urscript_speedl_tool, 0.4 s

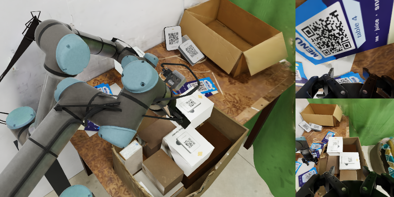R 87 694 518, 35 88 31, 65 1 -76, 88. L -110 1113 853, -42 81 -41, 70 0 -71, 88. Camera 1126, 0 76 65, 100 0 0

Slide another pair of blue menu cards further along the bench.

speedl(in_tool([0.000, 0.000, 0.000, 0.00, 0.00, 0.00]), a=5) # right
rq_move(0) # right
speedl(in_tool([0.001, 0.006, 0.009, 0.00, 0.00, 0.00]), a=5) # left
rq_move(0) # left
